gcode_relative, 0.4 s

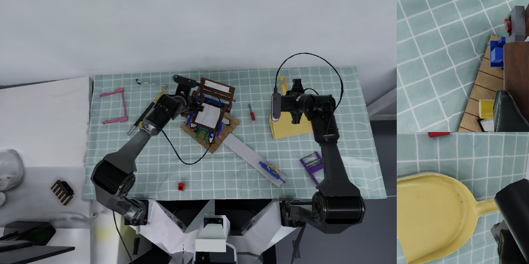R 372 -271 245, 48 7 -87, 87 3 49, 19. L 402 78 187, 47 -21 -86, -37 -93 2, 19. Camera 0 -11 1062, 30 6 -95, 1 -100 -6

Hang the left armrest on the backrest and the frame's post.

T1 G91 G1 X-0.4 Y48.3 Z-7.3 A-3.9 B2.4 C14.9 S0.0
T2 G91 G1 X0.0 Y0.0 Z0.0 A0.0 B0.0 C0.0 S0.0
